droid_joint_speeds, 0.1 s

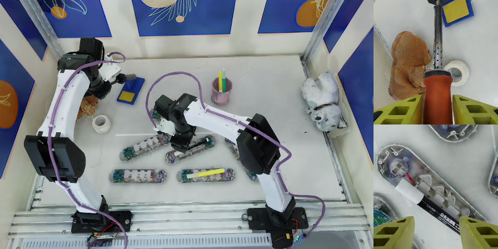R joints 52 120 102 -69 2 -17, 265 14 84, 4 1 -100, 93 -36 4, 41. L joints -5 100 104 -70 -12 36, 406 310 235, 40 19 -90, -52 -76 -39, 25. Camera -164 -6 956, 50 1 -86, -2 -100 -2

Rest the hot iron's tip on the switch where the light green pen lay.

[-0.08, -0.02, -0.03, 0.01, -0.07, 0.62, 0.55, -0.01, 0.17, 0.11, 0.02, 0.01, 0.01, 1.00]
